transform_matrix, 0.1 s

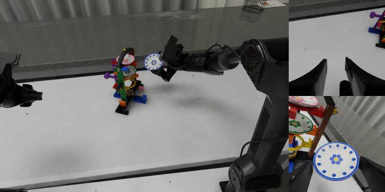R 443 -126 157, 66 64 -39, 74 -48 46, 75. L 240 263 226, 70 -5 -71, -13 -99 -6, 32. Camera -172 -31 582, 72 -4 -70, -9 -99 -4
right matrix: -0.112 0.744 0.659 0.443 0.595 -0.481 0.644 -0.126 0.796 0.464 -0.389 0.157; gripper: 0.075
left matrix: 0.700 -0.130 0.702 0.240 -0.134 -0.990 -0.050 0.263 0.701 -0.060 -0.711 0.226; gripper: 0.032

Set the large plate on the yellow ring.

right matrix: 0.006 0.838 0.546 0.425 0.483 -0.480 0.732 -0.107 0.876 0.260 -0.408 0.131; gripper: 0.068
left matrix: 0.700 -0.131 0.702 0.240 -0.134 -0.990 -0.050 0.263 0.701 -0.059 -0.710 0.226; gripper: 0.033
